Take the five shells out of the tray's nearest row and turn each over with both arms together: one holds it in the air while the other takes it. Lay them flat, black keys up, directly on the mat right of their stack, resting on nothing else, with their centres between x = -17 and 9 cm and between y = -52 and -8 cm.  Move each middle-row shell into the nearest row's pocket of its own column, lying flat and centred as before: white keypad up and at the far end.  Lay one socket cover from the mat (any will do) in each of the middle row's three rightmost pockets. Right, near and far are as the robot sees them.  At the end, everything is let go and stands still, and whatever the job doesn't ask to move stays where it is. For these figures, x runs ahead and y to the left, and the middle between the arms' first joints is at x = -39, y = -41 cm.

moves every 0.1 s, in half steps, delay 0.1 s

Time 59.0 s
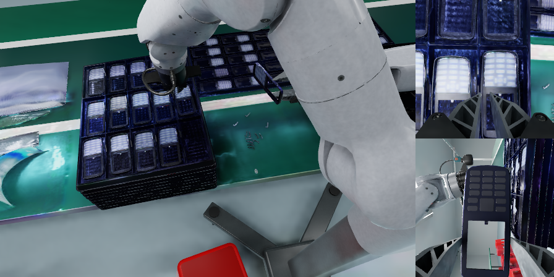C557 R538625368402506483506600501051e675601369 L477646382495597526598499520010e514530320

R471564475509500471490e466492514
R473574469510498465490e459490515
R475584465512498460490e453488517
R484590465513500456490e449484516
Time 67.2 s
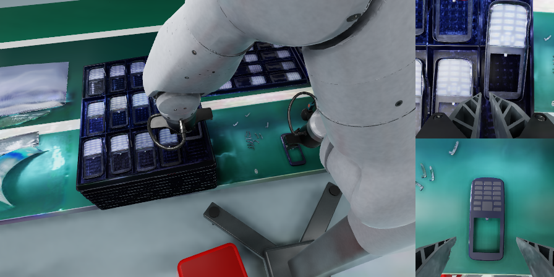C557 R568679360496597526599500516065e637587375 L484646349495597525598500520009e518520301

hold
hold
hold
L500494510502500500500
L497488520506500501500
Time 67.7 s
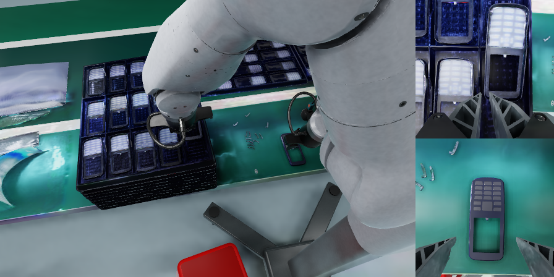C557 R568679360496597526599500516065e637587375 L484645349495597525598500520009e518519300

L494486534512502501500
L490488541516504502500
L493494527512504503500
L495496521510502502500
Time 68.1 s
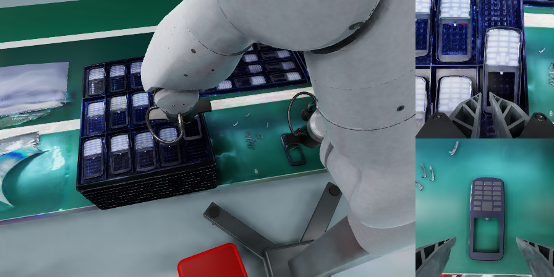C557 R568679360496597526599500516065e637587375 L483643354494594532598500518009e518519299

L496498524510502502500
L498500518506502501500
L496500516506502501500
L494498517508502502500
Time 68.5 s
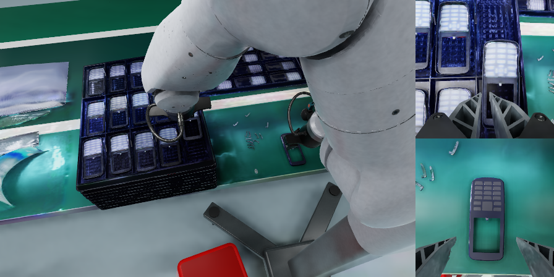C557 R568679360496597526599500516065e637587375 L482643358494592538599500516009e516520299

L495500511
L495500511
L495500513
L495500511502500500500
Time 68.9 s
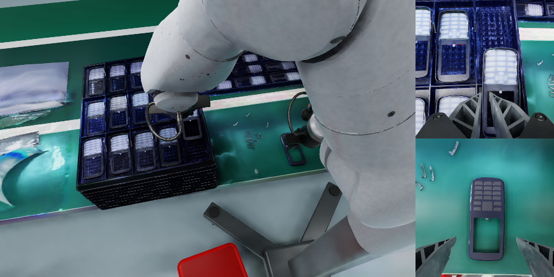C557 R568679360496597526599500516065e637587375 L482643360494591540599500516009e515521299

L495500511
L497500514
L497500512
L497502505
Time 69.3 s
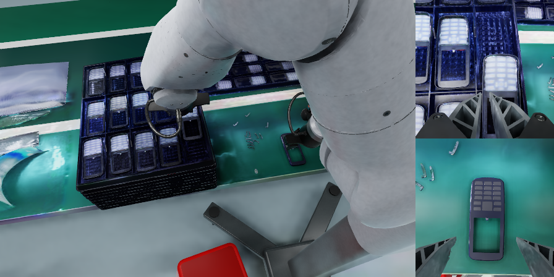C557 R568679360496597526599500516065e637587375 L482643362494591541599500515009e515521299

L497502503
L498500501
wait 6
L498504500
L498508501
L500512502
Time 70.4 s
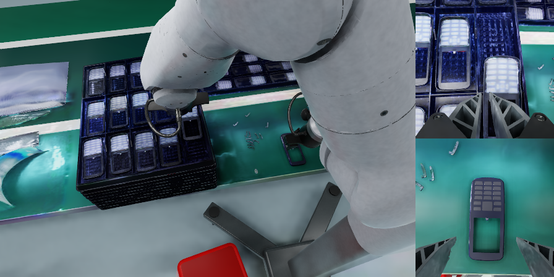C557 R568679360496597526599500516065e637587375 L481643363494591541599500516009e514522300

L500512502502502500500
L500512500
L500512500
L500512500
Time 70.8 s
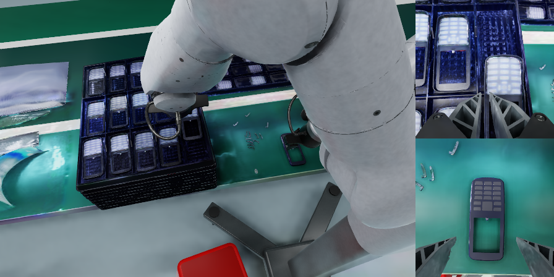C557 R568679360496597526599500516065e637587375 L481646363494591541599500515009e513523300

L500512500
L500508500
L502504500
L501504502
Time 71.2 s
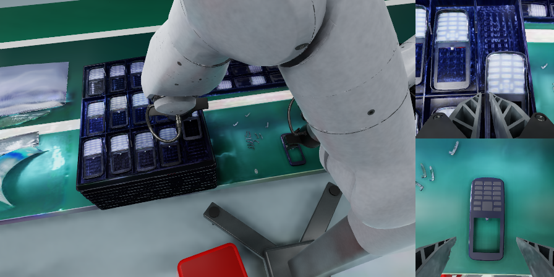C557 R568679360496597526599500516065e637587375 L481647363494591541599500515009e511524301

L502506500
L500506500
L500504500
L500504500
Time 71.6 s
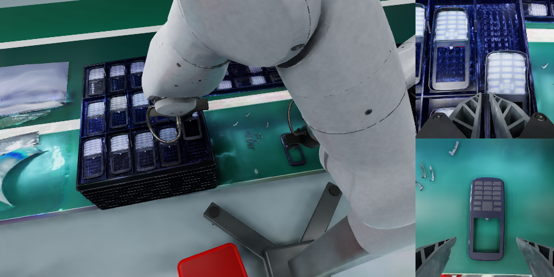C557 R568679360496597526599500516065e637587375 L481648363494591541599500515009e511525301

L500506500
L500500500
hold
L500498500
hold
L500500500500500500491
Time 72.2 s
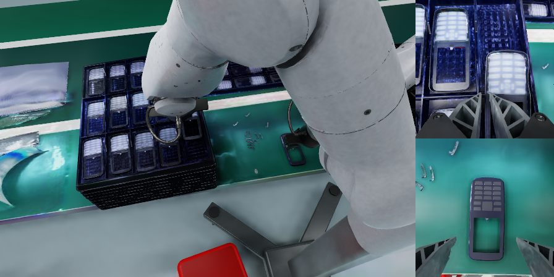C557 R568679360496597526599500516065e637587375 L481648363494591542599500515009e511525301

L500502498500500500491
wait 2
L502498499
L502492499
L502482499
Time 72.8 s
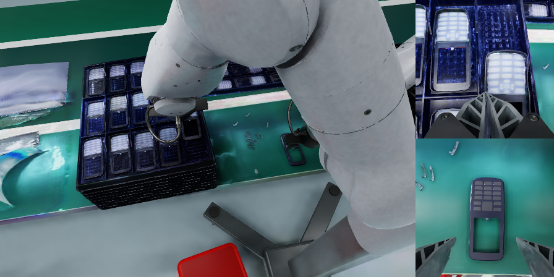C557 R568679360496597526599500516065e637587375 L481648363493591541599500515001e511524301

L502474500
L501474502
L502478500
L502488500
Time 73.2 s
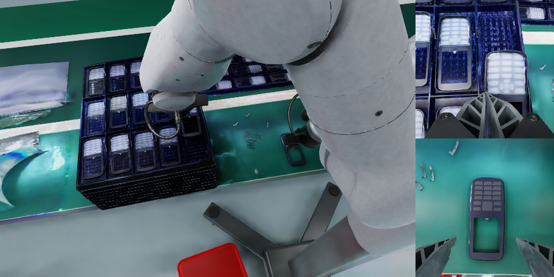C557 R568679360496597526599500516065e637587375 L481644363493591541599500515001e513522300

L500496500
hold
hold
L505500487496498499499
L506502475490498498499
